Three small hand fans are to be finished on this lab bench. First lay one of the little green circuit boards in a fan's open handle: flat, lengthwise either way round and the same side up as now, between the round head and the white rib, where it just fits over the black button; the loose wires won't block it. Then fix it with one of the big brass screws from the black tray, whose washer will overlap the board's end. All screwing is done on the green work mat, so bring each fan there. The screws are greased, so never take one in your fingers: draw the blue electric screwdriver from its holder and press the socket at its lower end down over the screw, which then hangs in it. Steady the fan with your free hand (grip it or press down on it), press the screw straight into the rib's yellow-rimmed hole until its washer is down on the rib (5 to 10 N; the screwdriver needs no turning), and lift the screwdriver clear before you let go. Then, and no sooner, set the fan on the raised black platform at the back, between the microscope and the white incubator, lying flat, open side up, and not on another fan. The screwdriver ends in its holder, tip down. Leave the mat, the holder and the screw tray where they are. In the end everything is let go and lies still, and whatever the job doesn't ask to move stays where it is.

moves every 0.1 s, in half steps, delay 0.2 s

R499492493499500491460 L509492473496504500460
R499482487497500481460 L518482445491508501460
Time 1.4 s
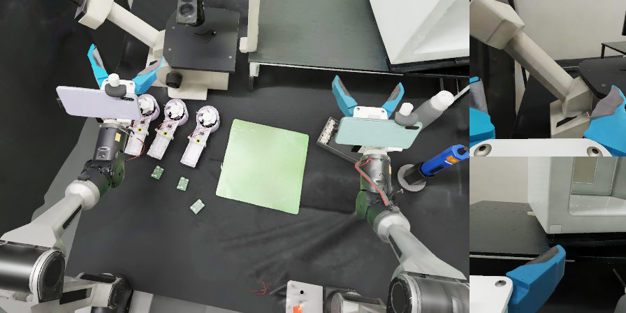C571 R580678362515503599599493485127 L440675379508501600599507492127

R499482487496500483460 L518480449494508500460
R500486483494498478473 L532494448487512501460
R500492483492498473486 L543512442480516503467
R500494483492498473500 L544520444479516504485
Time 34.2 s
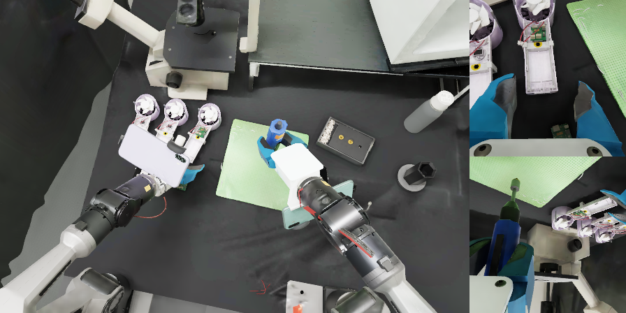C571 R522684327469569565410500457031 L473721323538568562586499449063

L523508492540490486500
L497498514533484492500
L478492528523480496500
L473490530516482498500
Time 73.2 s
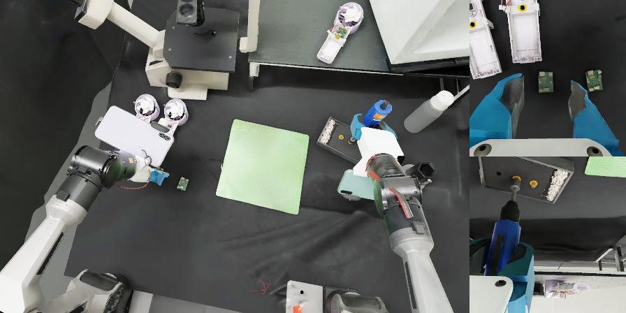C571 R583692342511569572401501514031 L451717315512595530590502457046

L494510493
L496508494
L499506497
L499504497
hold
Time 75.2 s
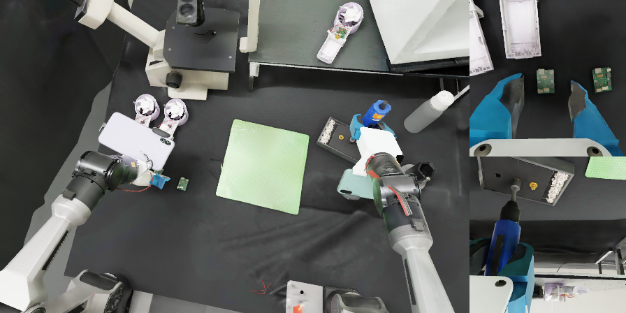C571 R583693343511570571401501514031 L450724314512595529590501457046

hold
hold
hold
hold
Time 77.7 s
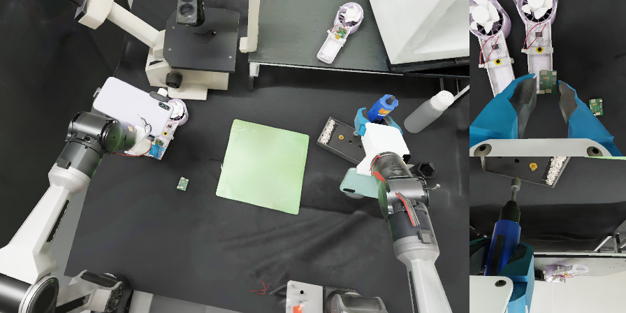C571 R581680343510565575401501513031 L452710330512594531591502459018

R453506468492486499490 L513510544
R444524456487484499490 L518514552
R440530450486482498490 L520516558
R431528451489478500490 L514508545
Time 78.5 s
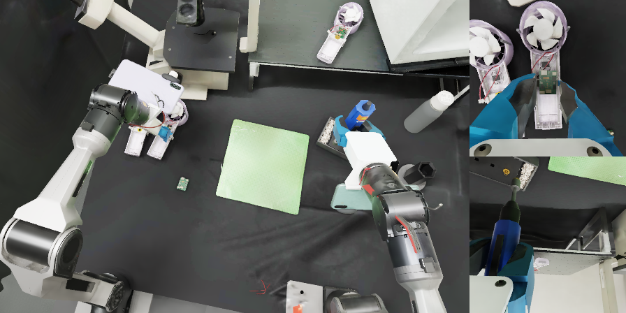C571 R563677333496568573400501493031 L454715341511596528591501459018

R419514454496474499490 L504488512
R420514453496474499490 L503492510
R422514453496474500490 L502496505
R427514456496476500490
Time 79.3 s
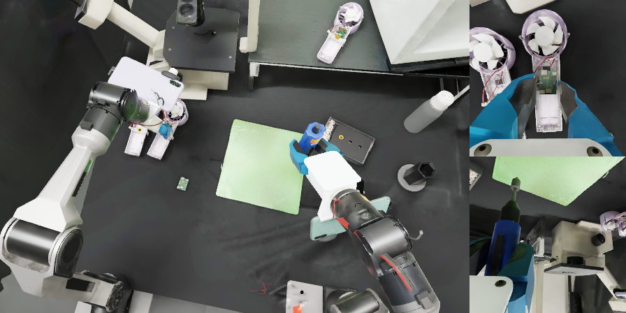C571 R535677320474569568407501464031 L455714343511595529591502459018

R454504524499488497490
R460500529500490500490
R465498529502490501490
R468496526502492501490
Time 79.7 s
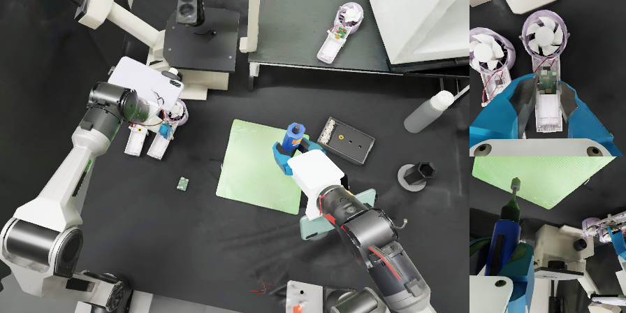C571 R528678322471571564410501457031 L455714343511595529591502459018

R475498524502494501490
R480498522
R481500520502496501490
R481498520504496501490
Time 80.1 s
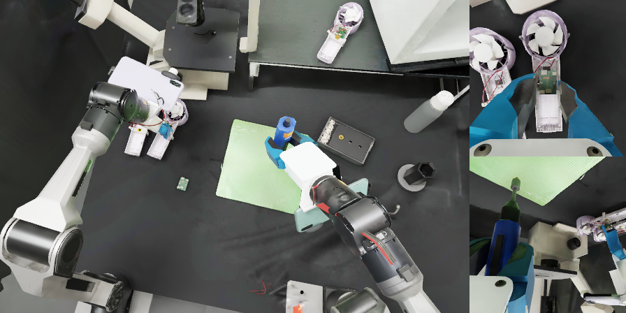C571 R525678325468571563411501454031 L455714343511595529591502459018

R481498520
R484498517
R488498513
R490500509
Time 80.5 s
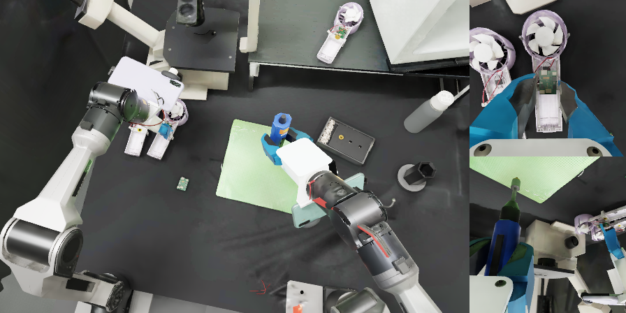C571 R523678326467571563412502452031 L455714343511595529591502459018

R491500507
R491500507
R491500507
R493500506
R496500505
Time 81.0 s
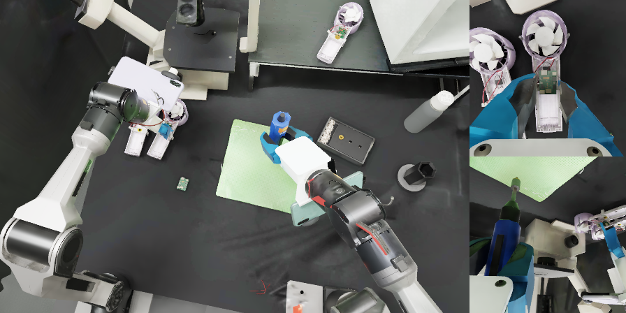C571 R522678327467570563412502452031 L455714343511595529591502459018

hold
hold
hold
hold
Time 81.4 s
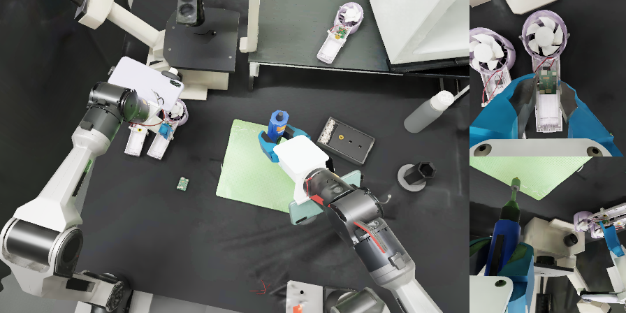C571 R522678328466570563412501452031 L455714343511595529591502459018

L503510499497500501490
L506520500
L506524500497498501490
L504516506
L501510507500496500490
L498506510
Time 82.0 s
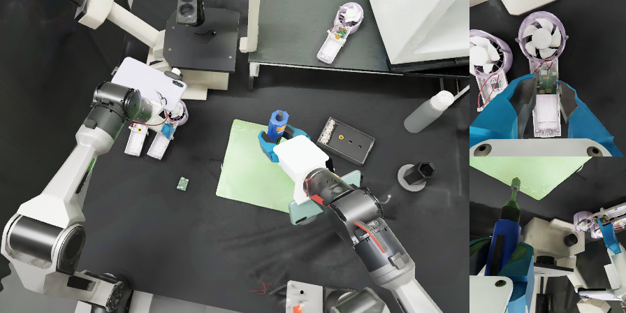C571 R522678328466570563412501452031 L456716344512595529591501459018

L499500513502496501490
L500500515
L500500515
L498502510
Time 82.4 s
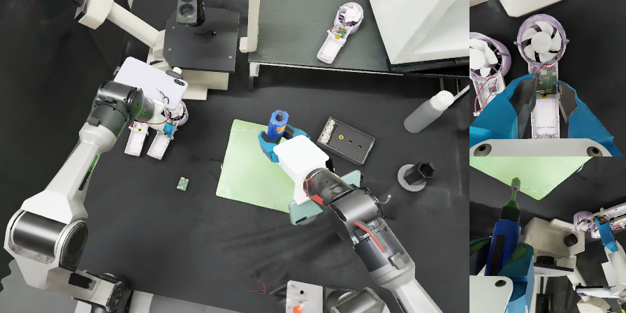C571 R522678328466570563412501452031 L457717345512595529592501461018

L496500505
L495500502
L495500502
L496500500
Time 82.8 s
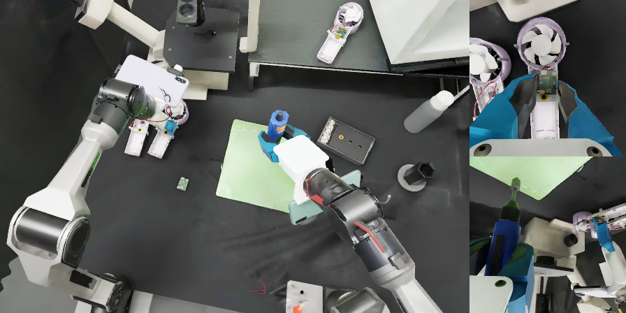C571 R522678328467570563412501452031 L458717347512595529592500461018

L496500500
L496500500
L496500500
hold
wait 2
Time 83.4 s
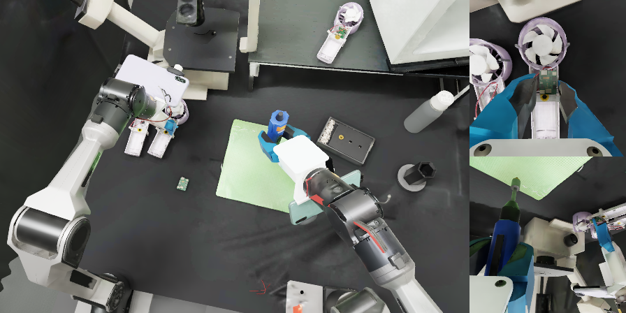C571 R522678328467570563412501452031 L457717347511595529592501461018

hold
hold
L499500497500500500514
L499500497500500500507
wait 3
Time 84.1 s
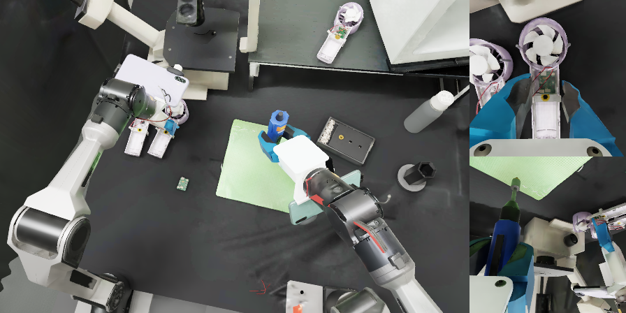C571 R522678328467570563412501452031 L457717347511595529592501461025

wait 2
L493476480505498498500
L484452464510496496500
L481460456523494492528
L480478458531494487528
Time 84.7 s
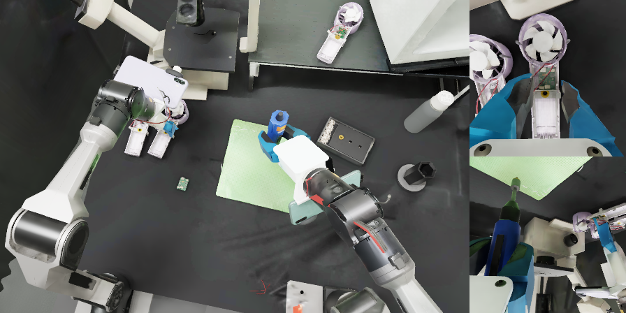C571 R522678328467570563412501452031 L456715343511595530592501462025

L482496465538492485514
L485500472541492484500
L486494481542490482500
L487488488543490483500
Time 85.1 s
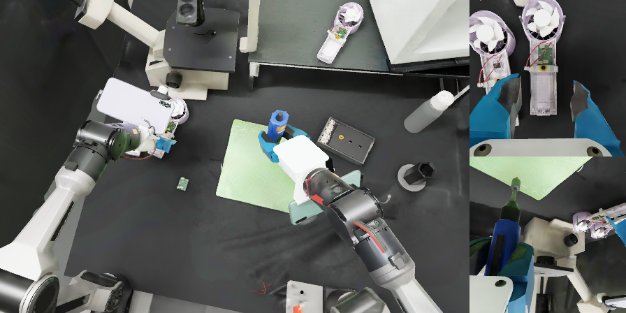C571 R522678328467570563412501452031 L453713334516587547593502464052

L489486489541492484500
L489486489539492483500
L489488489538494487500
L491490490538496487500
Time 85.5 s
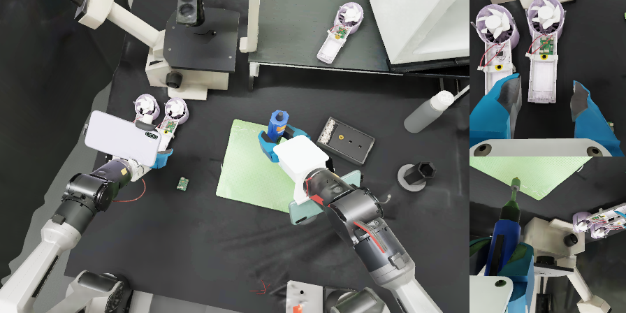C571 R522678328467570563412501452031 L451714329520574565595501469052

L493496491535496488500
L494502493534496490500
L494518500529494492500
L491526505524494494500
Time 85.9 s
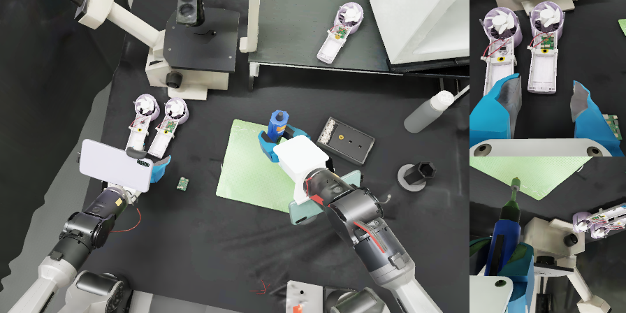C571 R522678328467570563412501452031 L450717325524560576595501470052

L490516509517494496500
L494514519510496497500
L503512525507498499500
L504512523505498498500
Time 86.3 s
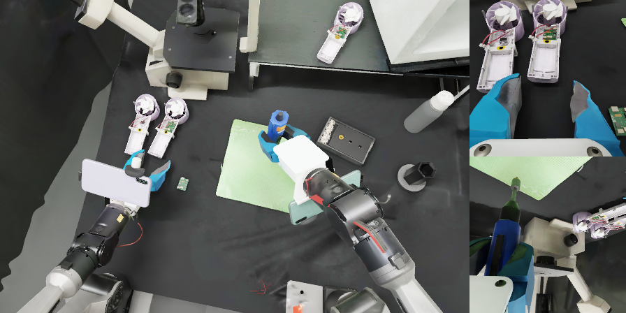C571 R522678328467570563412501452031 L449722325523553582596501472052

L502502522505498498500
L503500519505498498500
L503500519
L505498519
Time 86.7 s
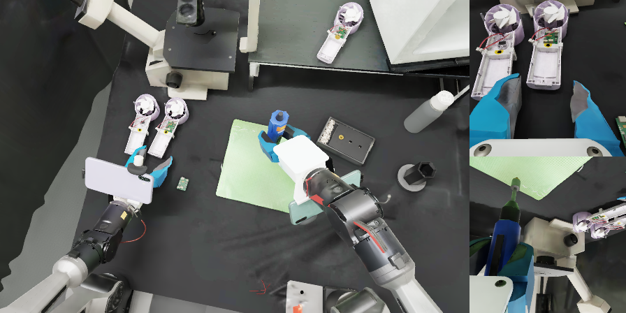C571 R522678328467570563412501452031 L450723329523550583596501472052

L505496519503498497500
L504494521
L501494518
L499494513
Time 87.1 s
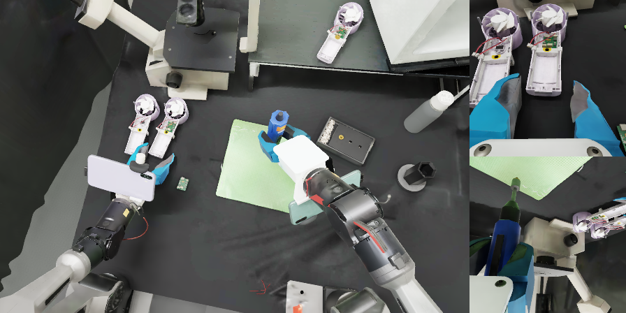C571 R522678328467570563412501452031 L451723331524549584596501472052

L500494511
L498494510
L498494510
L498496510
L499496508
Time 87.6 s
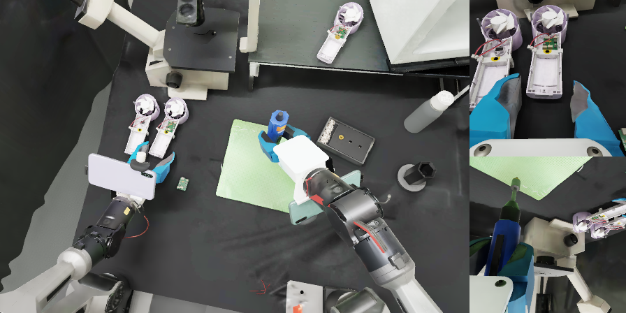C571 R522678328467570563412501452031 L452723331524549584596501472052

L498496506
L499496504
L499496504
L499496504
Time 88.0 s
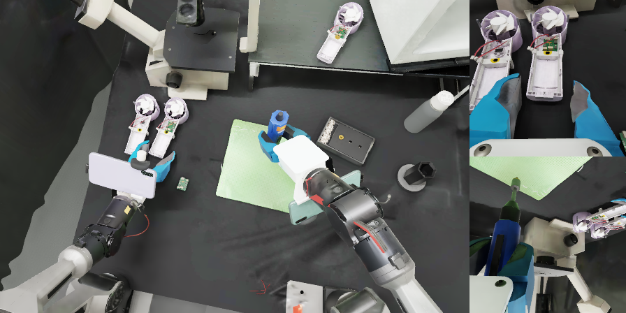C571 R522678328467570563412501452031 L452723332524549584596501472052

L499496502
hold
hold
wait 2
L500498500502502501460
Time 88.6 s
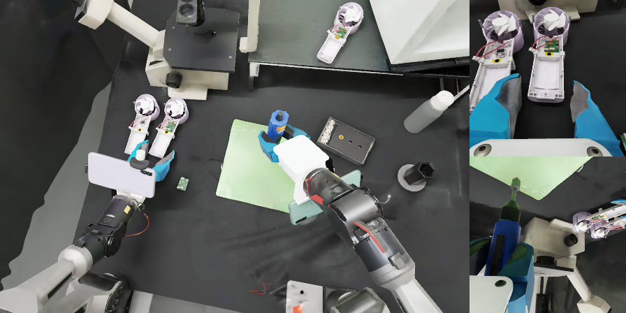C571 R522678328467570563412501452031 L451723332523549584596500473052

L500498500502502501460
L500500500502502501460
L500500500502502501460
L501500498502500501460
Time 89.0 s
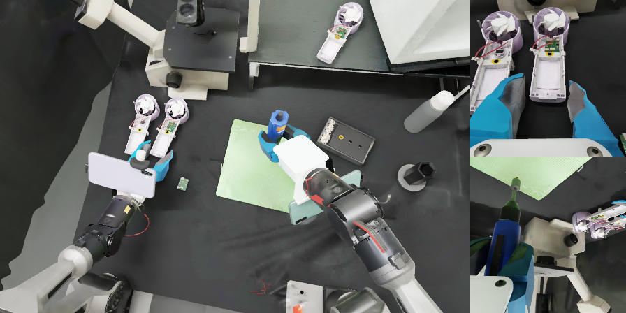C571 R522678328467570563412501452031 L452722332524548584596501472043

L501472503504500500490
L500444511510500497490
L504420517514500497490
L504434517512500496490
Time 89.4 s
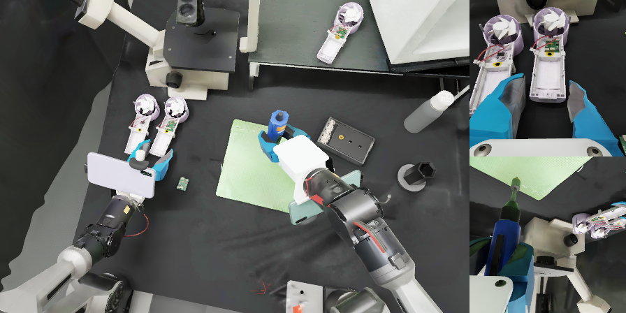C571 R522678328467570563412501452031 L452720333524546585596501472043

L523470501502506501490
L544504481493514501490
L559520470488518504490
L563522467488520504490
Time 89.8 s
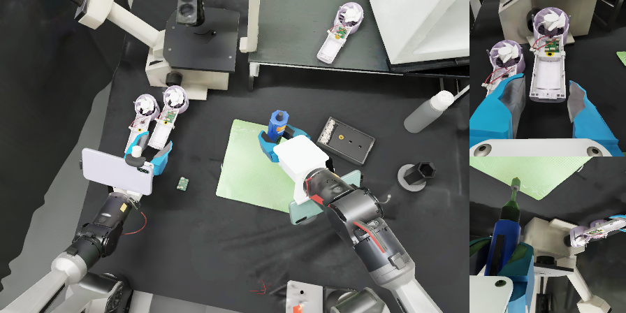C571 R522678328467570563412501452031 L454713334527543586595501470043

L574510472493522501490
L581502475496524500490
L584496478498524499490
L586498479500524500490
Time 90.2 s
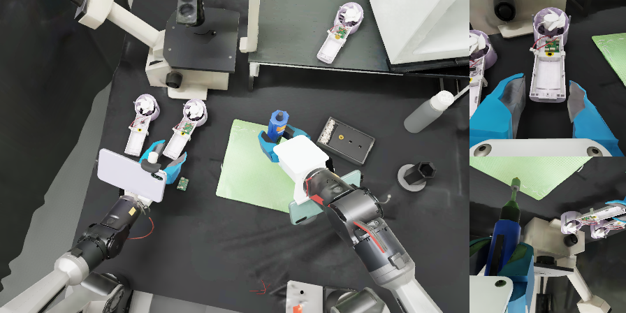C571 R522678328467570563412501452031 L466716328537548580591501458043

L588498479500524500490
L585494482500522500490
L586488485501522498490
L588484486503522499490
